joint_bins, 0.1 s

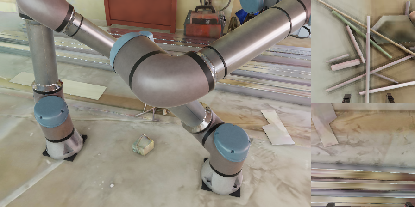R joints 44 -126 110 -94 -71 -41, 371 -398 413, 46 0 -89, 2 100 1, 88. L joints 41 -80 124 -134 -90 -131, 397 67 46, 0 0 -100, -99 15 0, 47. Camera -533 -204 795, 74 18 -65, 23 -97 0

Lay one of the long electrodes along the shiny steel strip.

128 128 128 128 128 128 255 128 129 128 127 128 128 34
